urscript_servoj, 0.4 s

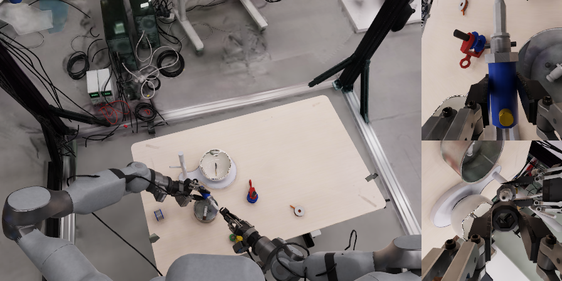R joints 17 27 -110 132 -70 -38 -11, 344 -47 152, 66 62 -44, -17 68 71, 29. L joints -17 -39 87 -94 -5 -28 17, 422 30 111, 6 -79 -61, -61 45 -65, 26. Camera 35 15 1315, 46 1 -89, 6 -100 2
servoj([0.2881, 0.4654, -1.9200, 2.2956, -1.2146, -0.6712, -0.1965]) # right
rq_move(182) # right
servoj([-0.3007, -0.6796, 1.5117, -1.6394, -0.0872, -0.4962, 0.2906]) # left
rq_move(189) # left

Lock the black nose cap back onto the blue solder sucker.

servoj([0.2350, 0.4368, -1.8615, 2.2975, -1.2332, -0.6480, -0.2078]) # right
rq_move(255) # right
servoj([-0.2657, -0.7452, 1.5172, -1.5182, -0.2969, -0.5887, 0.3804]) # left
rq_move(255) # left
